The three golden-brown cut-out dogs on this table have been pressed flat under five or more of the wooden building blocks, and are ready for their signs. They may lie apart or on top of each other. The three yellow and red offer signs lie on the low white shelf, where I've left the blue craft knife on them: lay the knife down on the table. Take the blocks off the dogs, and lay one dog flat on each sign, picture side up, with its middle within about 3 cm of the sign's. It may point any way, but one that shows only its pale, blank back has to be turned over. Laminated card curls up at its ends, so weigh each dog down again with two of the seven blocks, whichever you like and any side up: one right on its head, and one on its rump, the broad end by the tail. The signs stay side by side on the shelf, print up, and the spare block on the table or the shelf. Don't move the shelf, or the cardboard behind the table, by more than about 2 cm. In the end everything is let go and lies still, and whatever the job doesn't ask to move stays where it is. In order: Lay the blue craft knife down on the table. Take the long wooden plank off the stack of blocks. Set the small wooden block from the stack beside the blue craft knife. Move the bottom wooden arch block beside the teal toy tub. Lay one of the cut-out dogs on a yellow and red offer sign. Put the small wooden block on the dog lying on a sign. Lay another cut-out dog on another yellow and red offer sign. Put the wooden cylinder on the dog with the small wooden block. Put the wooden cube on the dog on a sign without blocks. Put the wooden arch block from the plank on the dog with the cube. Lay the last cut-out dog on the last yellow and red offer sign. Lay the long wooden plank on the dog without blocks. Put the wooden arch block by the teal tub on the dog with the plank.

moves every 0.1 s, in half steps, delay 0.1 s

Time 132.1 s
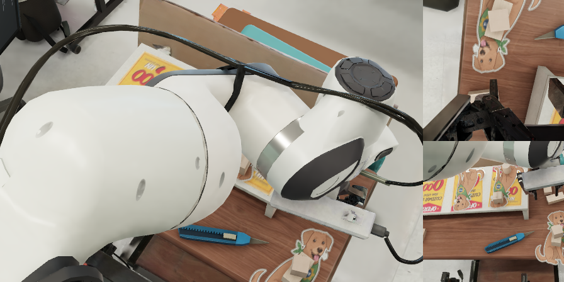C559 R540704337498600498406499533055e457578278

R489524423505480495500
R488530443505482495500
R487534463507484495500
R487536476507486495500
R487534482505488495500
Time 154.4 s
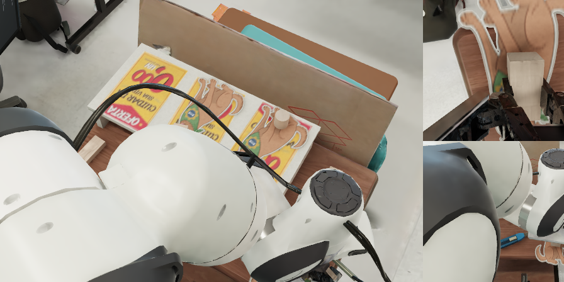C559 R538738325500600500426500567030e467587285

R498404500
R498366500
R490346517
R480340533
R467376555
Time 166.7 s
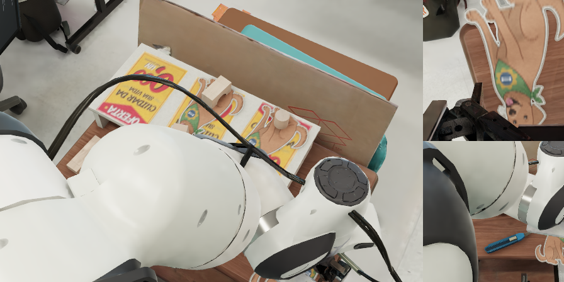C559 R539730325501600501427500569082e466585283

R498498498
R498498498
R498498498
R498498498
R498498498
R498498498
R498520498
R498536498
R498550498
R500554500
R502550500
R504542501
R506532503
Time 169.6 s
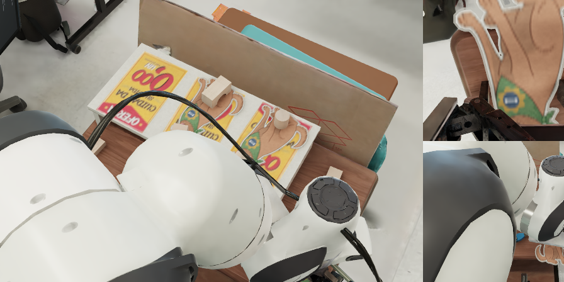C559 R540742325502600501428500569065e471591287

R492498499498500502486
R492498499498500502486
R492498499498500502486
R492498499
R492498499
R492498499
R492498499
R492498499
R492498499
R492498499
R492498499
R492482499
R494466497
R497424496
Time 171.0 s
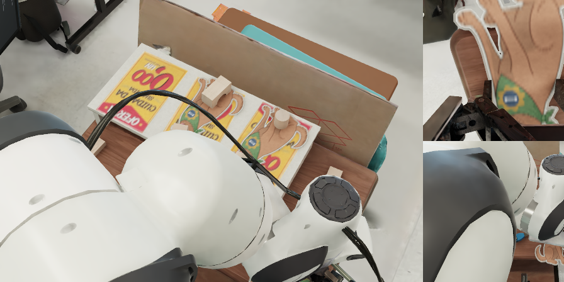C559 R538742325500600500427500568065e470589286

R501386496
R499350496
R495330495
R473334512
R451346529499504496490
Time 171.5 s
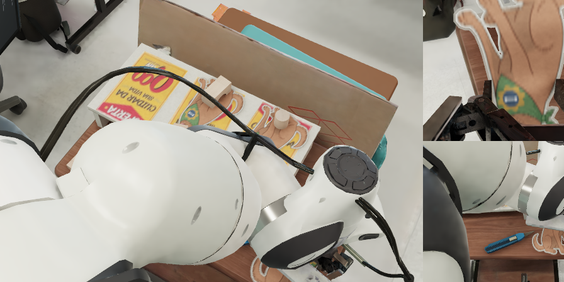C559 R538716329499600501427498568065e460581280

R437392543499504496490
R432432552497504496490
R433464554497504494490
R454484534497504494490
R458492536497504494490
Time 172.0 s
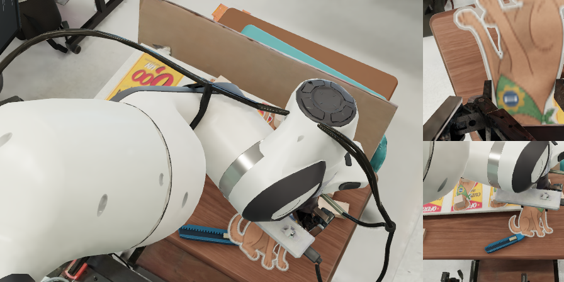C559 R526705341499600502427498569065e451575276

R459494540497504496490
R452494551497504494490
R463494541497502494490
R462494546497502494490
R462494550497502494490
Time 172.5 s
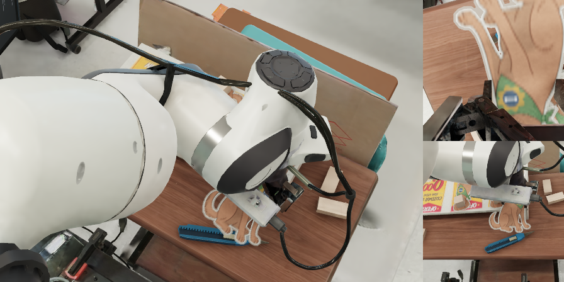C559 R516705350498600501428498569065e449574278

R459494558499504494490
R472494548499504494490
R471494554499504494490
R472496558497504494490
R467498569497502496490
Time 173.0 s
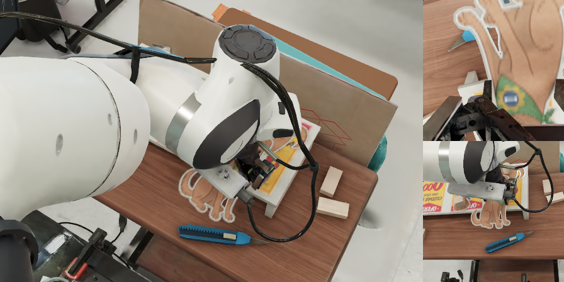C559 R506704360499600502428498570065e446575280

R478500558
R476502562
R474504564497504494490
R468502573497504494490
R476502560497504494490
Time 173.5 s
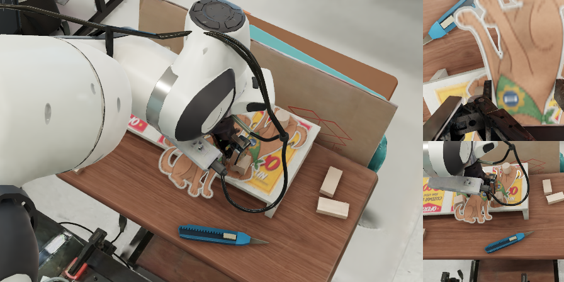C559 R497704372498600501428498570065e445576284

R474502564497504494490
R475502566497504494490
R470502575499504494490
R478504562499502494490
R476504564499502494490
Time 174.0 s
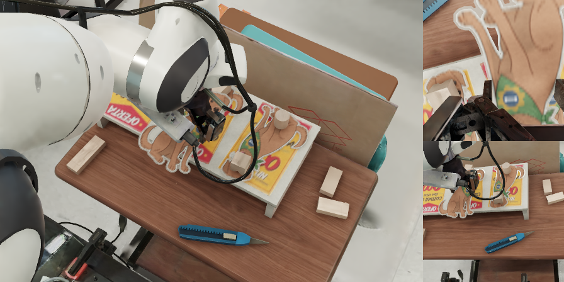C559 R486704384498600502429498570065e444579290

R475504568497504494490
R468502577497504494490
R479502565497504494490
R475506568499504494490
R473506570499504494490
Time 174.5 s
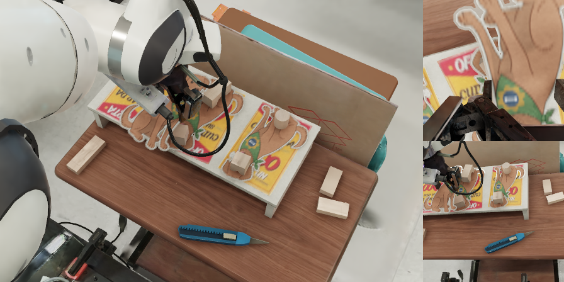C559 R478703394498600501429498570065e443581295

R468506579499504494490
R479506565
R477516570
R477526572499504494490
R474534576499504494490
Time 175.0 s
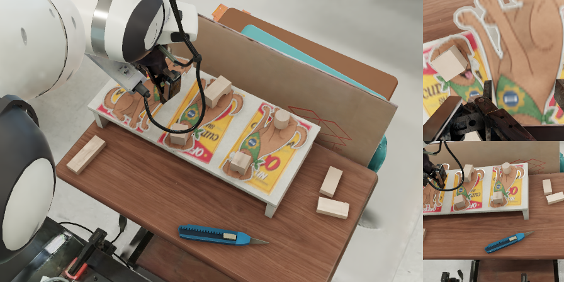C559 R468705406498600501430498571065e441586302

R483532565
R493542553
R503546540499502494490
R511548533499504494490
R512544531499504494490
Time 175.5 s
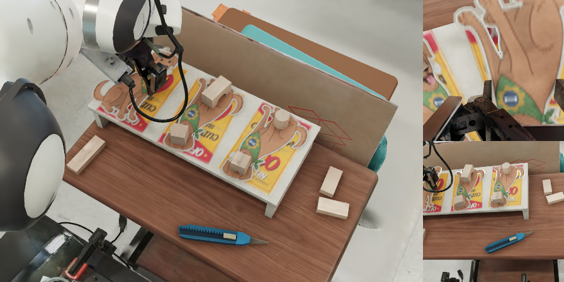C559 R463712412498600500430499571065e441591308

R512538531501504494490
R514528528503502494490e513526520
R515522524503502494490e514522516
R517520522505502493490
R521522519505502495490
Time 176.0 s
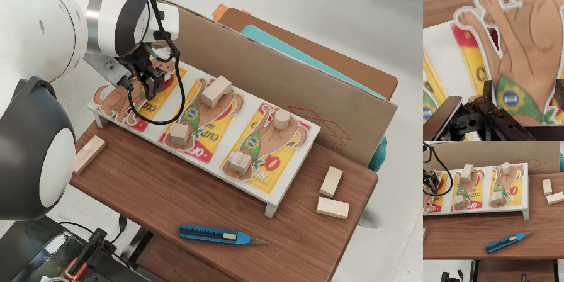C559 R461717413499600498430501571065e442595311

R523524519505504495490
R525524521507504495490
R523520521507502495490
R523514521507502495490
R521508521507502495490
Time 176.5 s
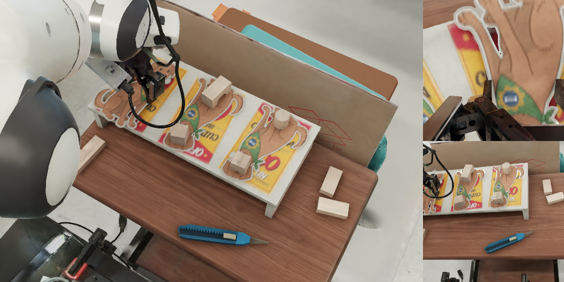C559 R462720413499600498430501571065e442596312

R521504521507502495490
R521504521507502495490
R521504521507502495490
R518506516506502497517
R512506511504502497517
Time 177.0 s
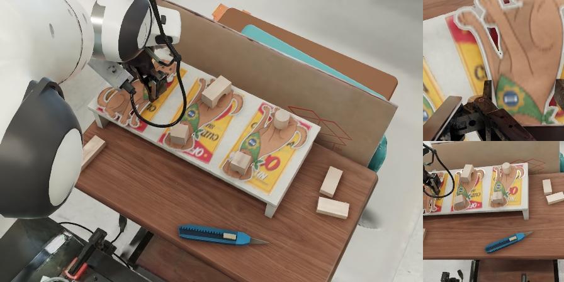C559 R463720415500600500430500572065e443597312

R507504505502502500517
R501502504500500500510
hold
hold
hold
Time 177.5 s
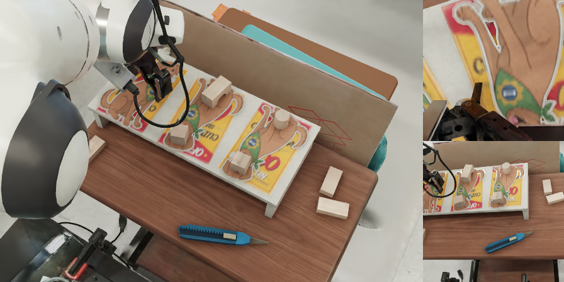C559 R464720416500600501431499572082e444597313

R499500496
R499500496
R499500496
R499500496
R499500496
R499500496
R499500496
R499498496
R495476491
R490454485
R467454468498496500473
R445458449500492500473
R426470429500490498475
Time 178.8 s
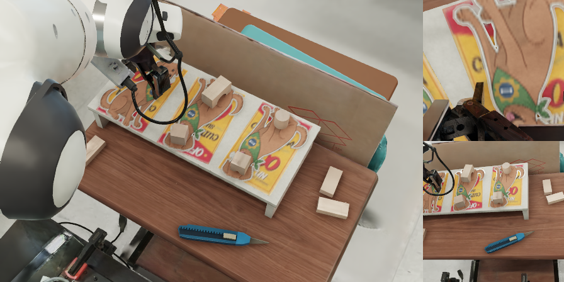C559 R462717416500600501430499571070e443595311

R440482433500492498485
R440492431502492498494
R440500431504492497500
R433506424504490497500
R447502439504492497500
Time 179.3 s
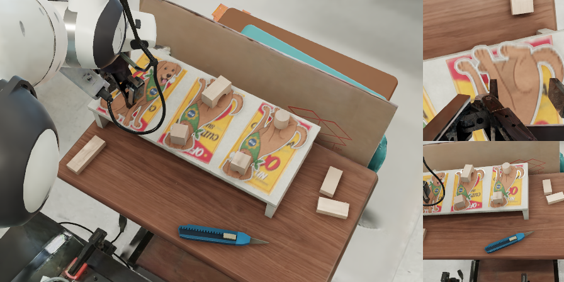C559 R450717406500600498425501566055e439589306

R443502437506492499500
R443502437506492499500
R441504435506492499500
R449502440506494497500
R459506449506496497500
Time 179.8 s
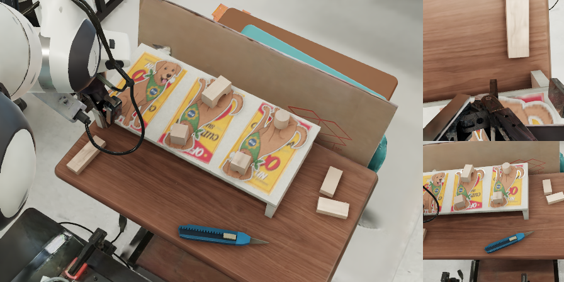C559 R439720396500600498421501561055e436585302

R468510458506496497500
R473512463506496499500
R478512469506496499500
R480508474506498499500
R483504478508498499500
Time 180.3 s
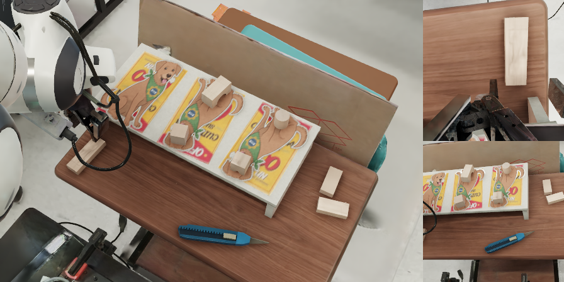C559 R434724391500600498419501559055e434584301

R483502480508498499500
R485502482506498499500
R485502480
R488500484506500499500
R490496487506500499500
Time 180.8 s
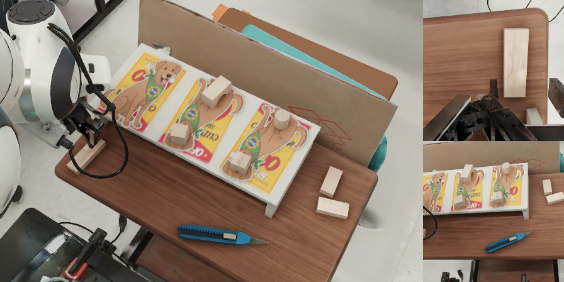C559 R432726389500600498418501557055e434584301

R492494489506500499500
R495492493506502499500
R495492493506502499500
R495492493506502499500
R495492491
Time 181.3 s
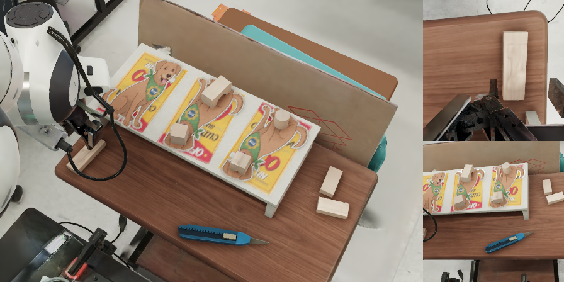C559 R432726389500600499418500558055e434584301

R497492492
R501492494
R504496497
R504500501
R502502502
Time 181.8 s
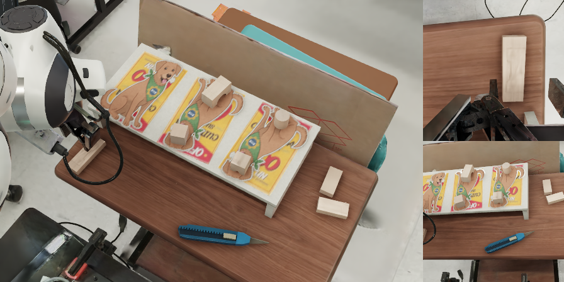C559 R431725388500600501419500558055e433583299

R503504504
R501504504
R501504504
R499504504
R499504504
R499504504
R501504504
R501504504
R501528504
R501546504
R501556504
R501558506
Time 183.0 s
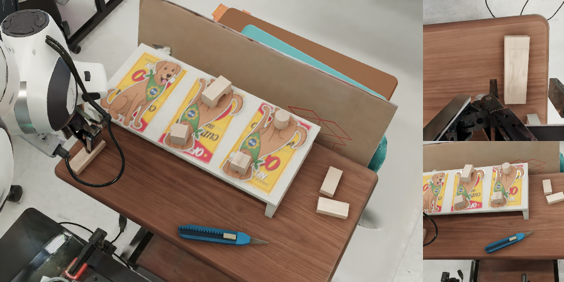C559 R432729387500600501418500558055e433584301

R501548508
R501538510
R502528512
R499522510
R499520510
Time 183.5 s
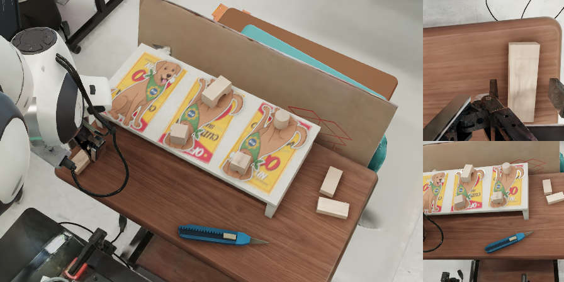C559 R432737387500600500418500558055e434588306

R499520510
R501520510
R501514510
R501510508
R501504508
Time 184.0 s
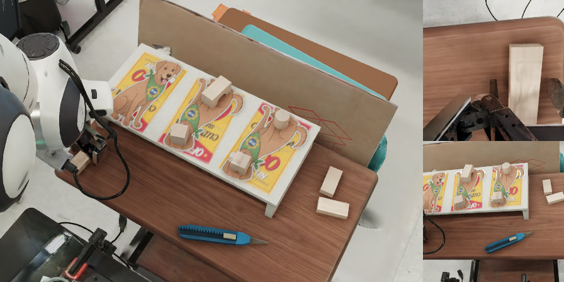C559 R432740387500600500418500558055e434590308

R499500508
R499500508
R499500508
R501500506
R501502504500500500460
R502502502500498500460
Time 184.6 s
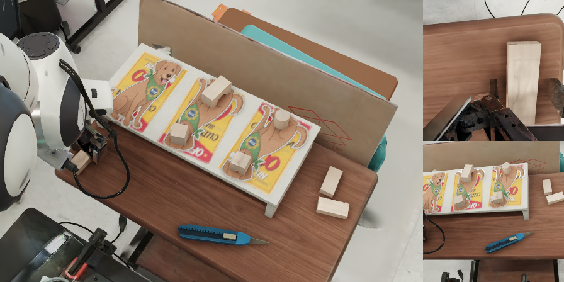C559 R432740388500600501418500558048e434590308

R500502500500498500460
R500500498500500500460
R500500498500500500466
R500500498500500500471
R500500498500500500471
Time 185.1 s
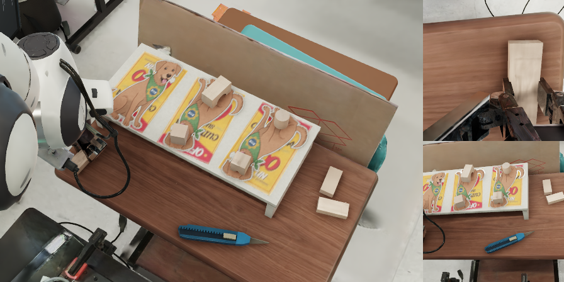C559 R432740388500600501418500558029e434590308

R500478498500500500471
R500456498
R500412498500492500490
R499372494498486500490
R500340488496480501490
R504324483496478501490
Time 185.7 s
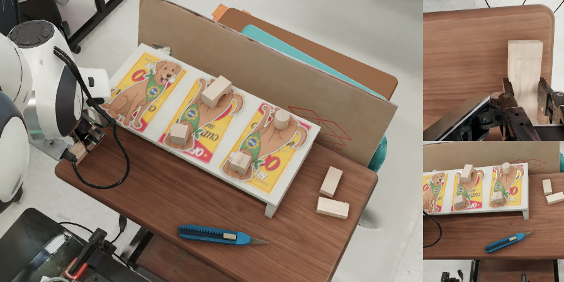C559 R432729391502600502416500554029e434586303

R526360496496480503490
R546404510494482503490
R560446522495484505490
R567478535493484507490
R569494545493484507490
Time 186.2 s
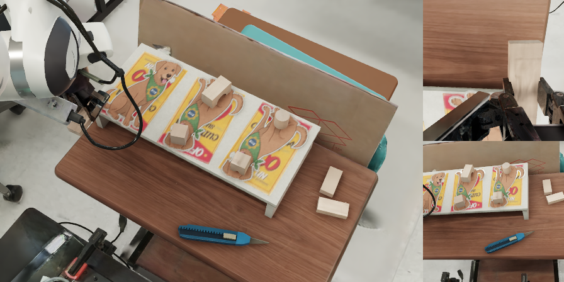C559 R441709395504600503411502545029e434580295

R563502550493484507490
R544504542493488509490
R531518534493488509490
R522526525495488507490
R515530520495490507490
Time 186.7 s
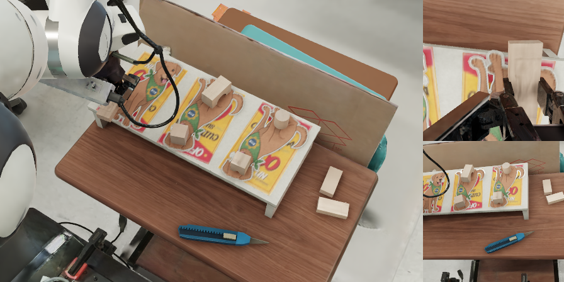C559 R451711403504600503408502539029e438584300

R514528516495490507490
R514522514497492506490
R512512511497492506490
R507510507497494505490
R503510504499496504490
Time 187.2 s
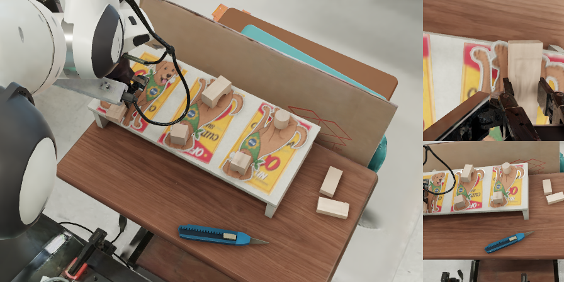C559 R453716405503600502407502536029e440587304

R500514502499496504490
R500516502
R500514502
R501510504
R503504506
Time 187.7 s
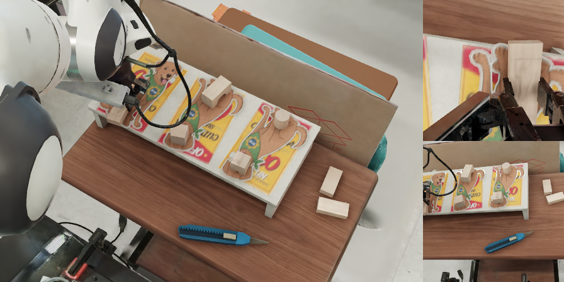C559 R453719405502600500407502536029e441589305

R503500506
R503498506
R503498506501496504526
R503498506501496504526
R503500504501498504526
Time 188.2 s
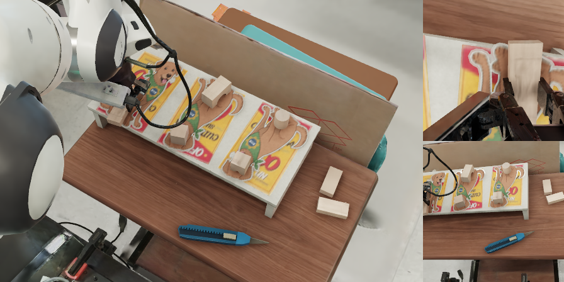C559 R453719405502600501406502535035e441589305

R500500502501498504519
R496500501501500504511
R492500501
R492500501
R494500501
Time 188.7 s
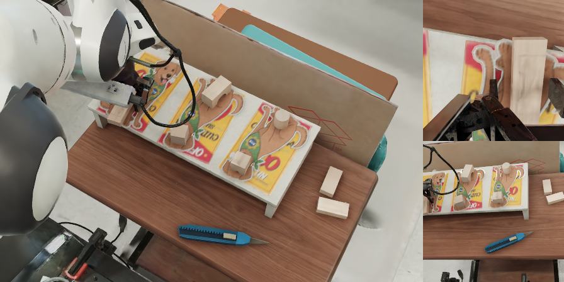C559 R454719406501600501406500534055e442589305

hold
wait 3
R505476495
R511454494
R538448481500498498531
R560446464498498498531
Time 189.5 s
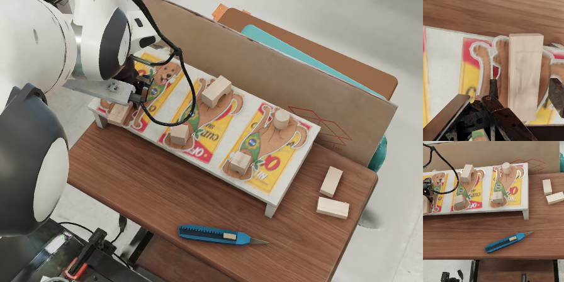C559 R455716407500600503406499534057e443589304

R578452447496498499529
R557466448494500499520
R559476442494498499512
R558484438494498499500
R567486432494498499500
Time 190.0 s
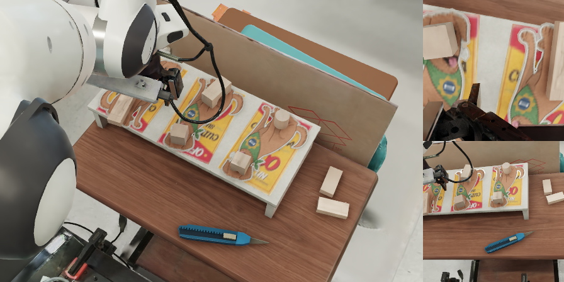C559 R469712403500600503406499533086e446586301

R552488440
R556486440
R560486439
R570486436496498501500
R553488444
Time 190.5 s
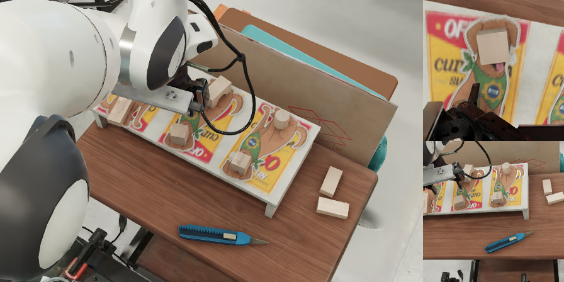C559 R482711396500600502406500533086e449585298

R557488444
R559488444496498499500
R569488440
R550488449
R553488446496498499500
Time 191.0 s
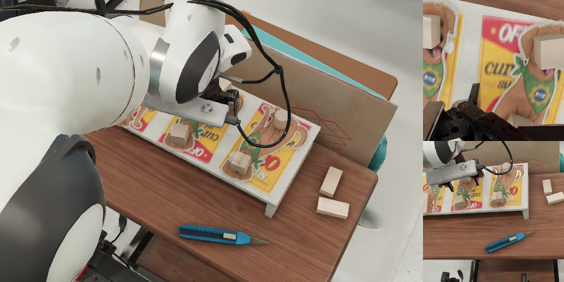C559 R496712390500600502405500532086e453585295

R557486446
R569486442
R552486453
R556486452498498500500
R560486453
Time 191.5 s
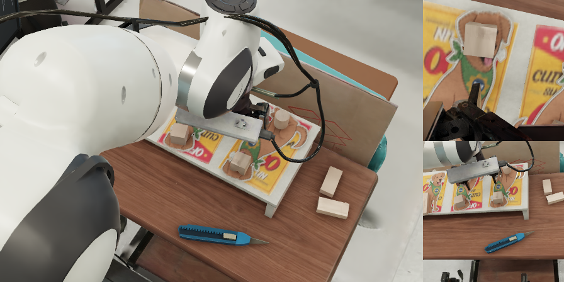C559 R509712382501600502405500531086e457585293

R570486452
R555486462
R559488462496498501500
R563490461
R573492458
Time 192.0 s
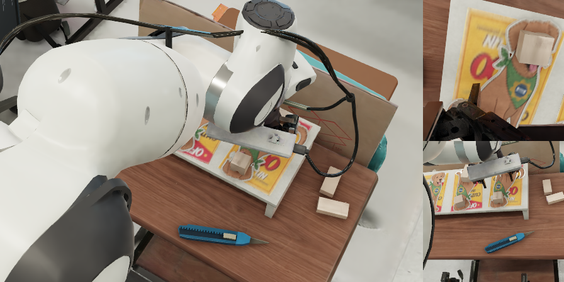C559 R520710376501600503405501530086e460586291

R556496466
R560498466496498503500
R564500465496496503500
R575498461494496503500
R558498468494498503500
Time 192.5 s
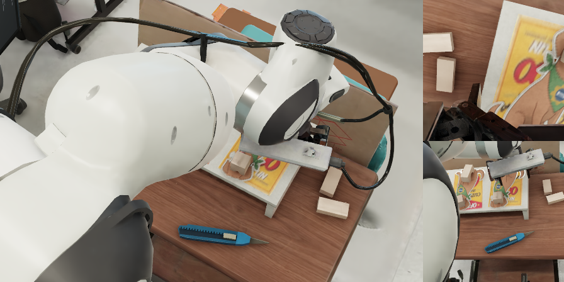C559 R533710370502600503404501528086e464587289

R562500467
R566502467
R576504463
R558502470
R559516472496498503500
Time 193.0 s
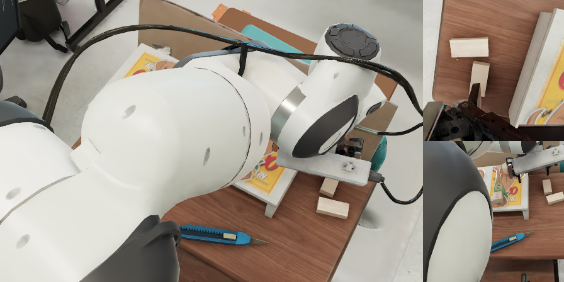C559 R546711364502600502404501528086e469590289

R559528472
R561536472
R551532477
R536538485
R521538493496498501500
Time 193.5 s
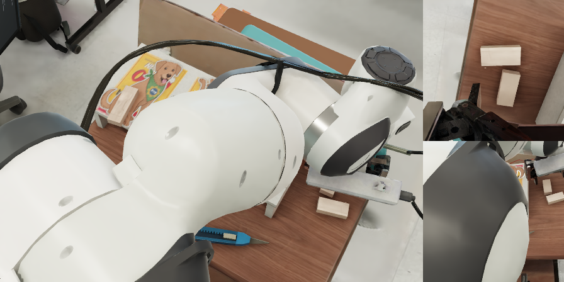C559 R556716359501600502404500527086e475595289

R512538498
R510536499
R514530500
R514524500
R516520498
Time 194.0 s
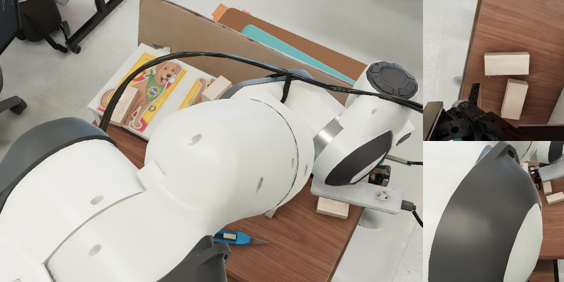C559 R557723358499600501404499527086e477599290

R516518498
R516516498
R514516498
R512510498
R512506498
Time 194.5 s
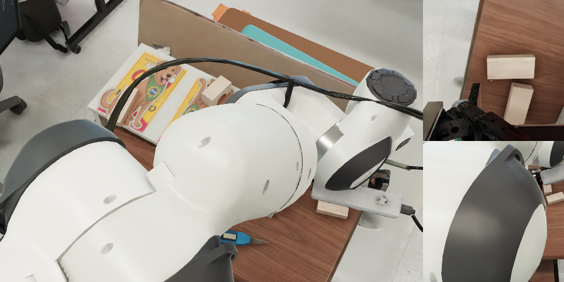C559 R557727358499600501404499527086e479601291

R512502498
R510498499
R510498499
R510498497
R508500497
R506500499
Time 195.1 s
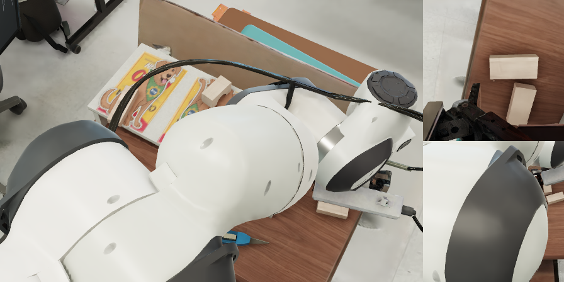C559 R559727358500600501404500527086e479602291

hold
hold
hold
hold
hold
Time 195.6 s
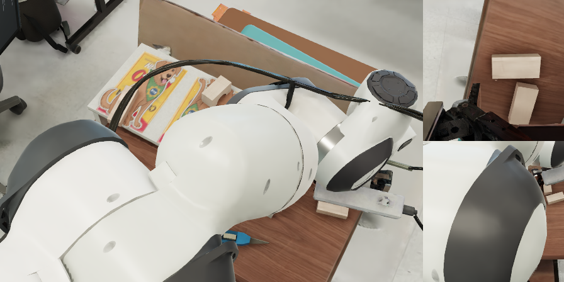C559 R559727358501600501404500526086e479602292

hold
hold
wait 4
R498522498
R498540498500500502500
R497552496
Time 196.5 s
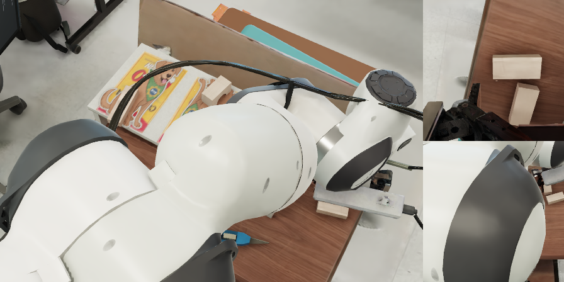C559 R559728358501600501403501526086e479603292

R500554498
R502546498
R504534499
R504524499
R504518499
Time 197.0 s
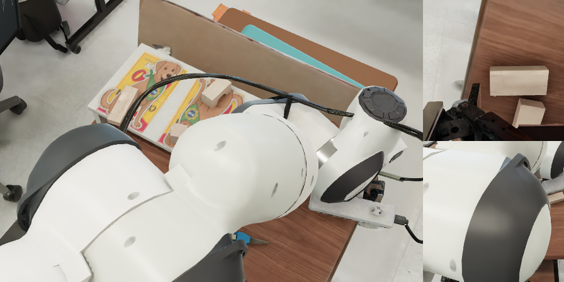C559 R558737358500600500403500526086e481607294

R504518499
R504518499
R504518499
R504512499
R504508499
